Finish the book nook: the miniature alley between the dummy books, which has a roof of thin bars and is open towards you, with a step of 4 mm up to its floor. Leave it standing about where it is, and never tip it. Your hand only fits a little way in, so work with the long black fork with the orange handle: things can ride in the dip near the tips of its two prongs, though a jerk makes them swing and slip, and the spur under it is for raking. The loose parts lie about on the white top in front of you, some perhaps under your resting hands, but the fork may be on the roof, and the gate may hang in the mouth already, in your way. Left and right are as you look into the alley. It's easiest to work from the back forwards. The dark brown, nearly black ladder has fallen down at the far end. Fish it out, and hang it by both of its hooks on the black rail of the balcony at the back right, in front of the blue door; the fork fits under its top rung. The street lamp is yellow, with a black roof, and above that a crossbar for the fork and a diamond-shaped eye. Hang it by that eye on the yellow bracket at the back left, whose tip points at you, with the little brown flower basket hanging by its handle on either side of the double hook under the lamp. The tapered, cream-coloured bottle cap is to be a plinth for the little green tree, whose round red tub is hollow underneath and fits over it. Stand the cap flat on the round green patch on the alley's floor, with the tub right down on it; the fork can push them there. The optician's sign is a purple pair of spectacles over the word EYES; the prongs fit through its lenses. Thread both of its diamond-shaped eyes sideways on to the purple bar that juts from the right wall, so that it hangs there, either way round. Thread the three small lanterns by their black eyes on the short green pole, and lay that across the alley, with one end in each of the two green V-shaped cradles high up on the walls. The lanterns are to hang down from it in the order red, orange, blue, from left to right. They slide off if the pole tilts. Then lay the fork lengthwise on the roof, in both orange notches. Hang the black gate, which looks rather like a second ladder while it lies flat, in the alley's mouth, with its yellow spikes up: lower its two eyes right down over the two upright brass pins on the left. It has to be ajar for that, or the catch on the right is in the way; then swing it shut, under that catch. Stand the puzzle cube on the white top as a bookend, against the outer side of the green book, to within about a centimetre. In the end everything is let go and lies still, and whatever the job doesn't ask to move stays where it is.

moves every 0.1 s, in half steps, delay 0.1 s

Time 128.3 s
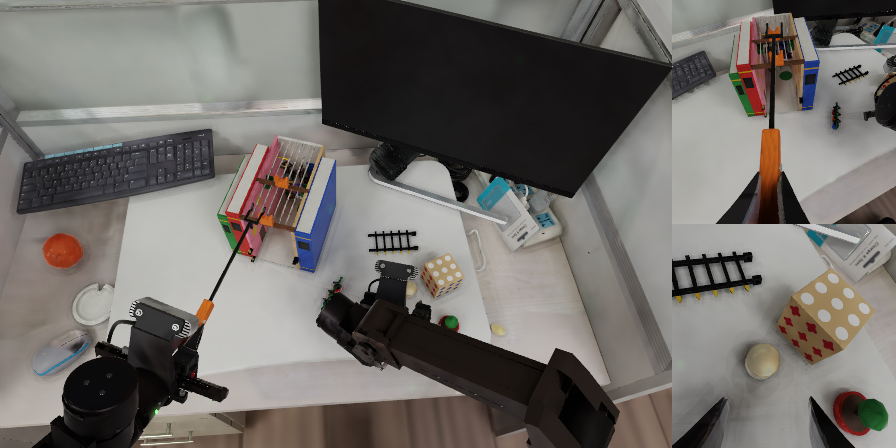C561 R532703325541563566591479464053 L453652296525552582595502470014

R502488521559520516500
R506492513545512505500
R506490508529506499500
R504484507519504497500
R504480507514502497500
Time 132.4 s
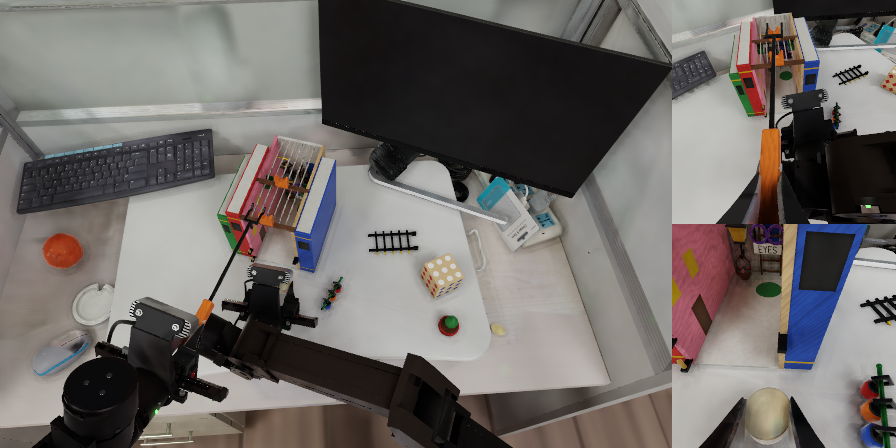C561 R473702334520543588598499479029 L453652296525552582595502470014

R464514531507498505490
R487496520507502505490
R496486511506502504490
R500480504
R500482504
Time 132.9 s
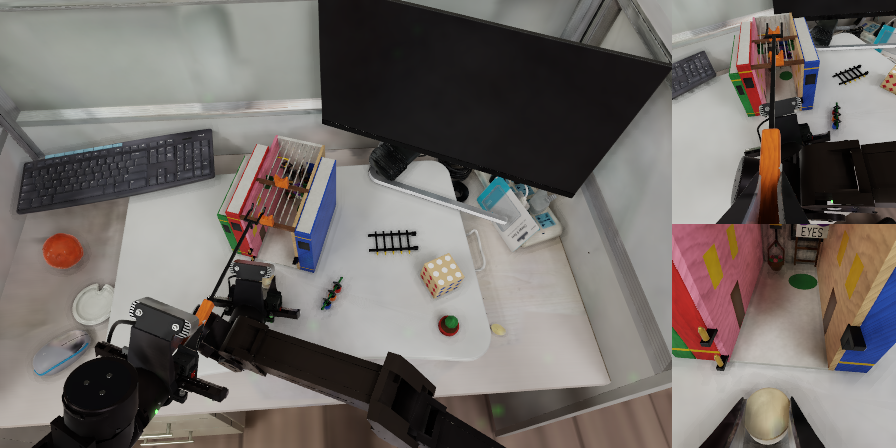C561 R466707338516543589598500482029 L453652296525552582595502470014

R502482504
R504484503
R504486503
R504486503
R502488504
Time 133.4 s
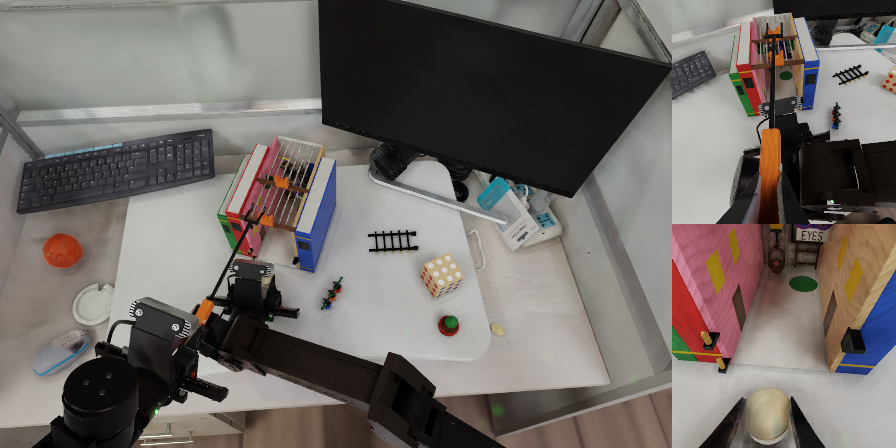C561 R466706338516542589598501482029 L453652296525552582595502470014

R501490502
R501492502
R500496500
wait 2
R503498516
R504500531497498499490
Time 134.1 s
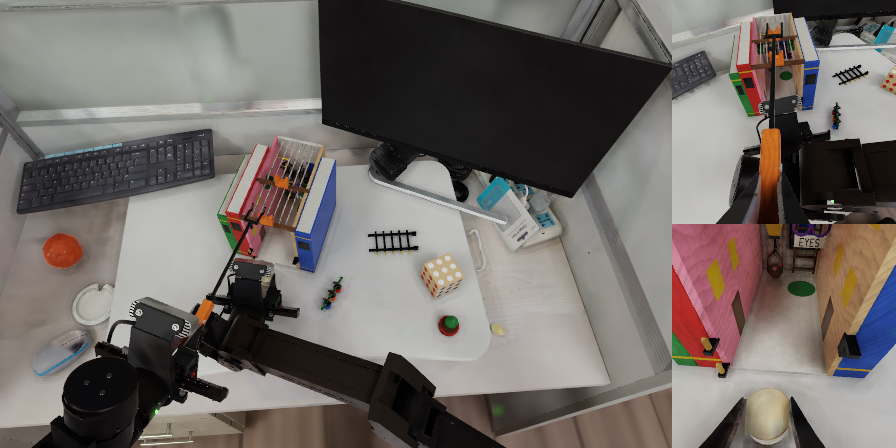C561 R466705339517541590598501481029 L453652296525552582595502470014

R508506547
R512512556
R508520552
R504524545496496500490
R499532525494496501490
